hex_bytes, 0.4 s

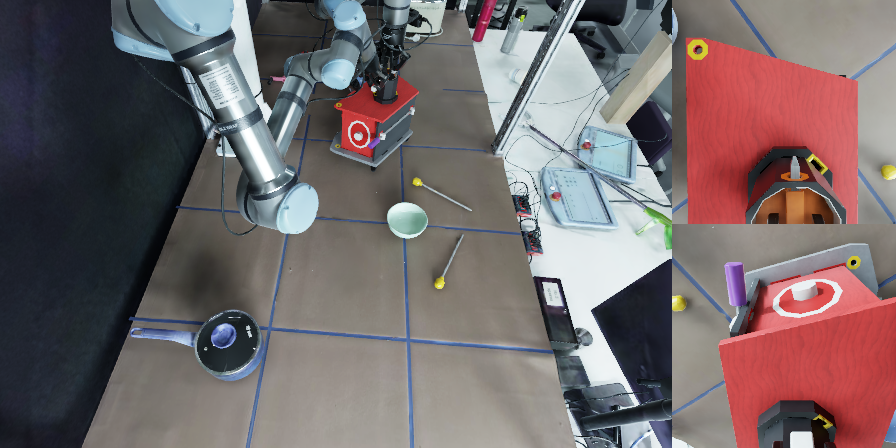R 133 696 1029, 32 87 38, -75 0 66, 31. L 178 690 1080, 1 100 -1, 75 -1 -66, 25. Camera 1024, 1 82 57, 100 -1 0

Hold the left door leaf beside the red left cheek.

7FF7FE6EC7F780481DA767FC8046EA800800800B9F
